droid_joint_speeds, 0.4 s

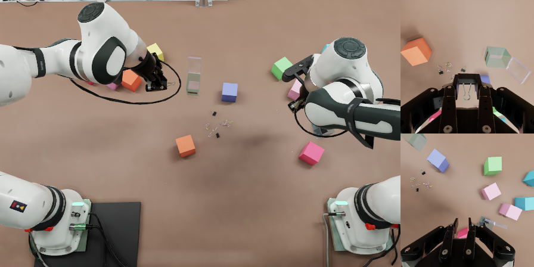R joints 14 -22 21 -159 10 142 -5, 323 -319 172, 5 0 -100, 51 -86 3, 33. L joints -20 -6 -21 -138 -26 144 -111, 389 151 234, 4 -33 -94, 100 0 4, 29. Camera -95 17 1036, 35 1 -94, 0 -100 -1

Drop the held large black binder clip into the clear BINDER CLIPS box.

[0.27, 0.35, -0.01, 0.49, 0.43, 0.09, -0.82, 0.63, 0.00, 0.00, 0.00, -0.01, -0.01, 0.01, 0.01, 1.00]
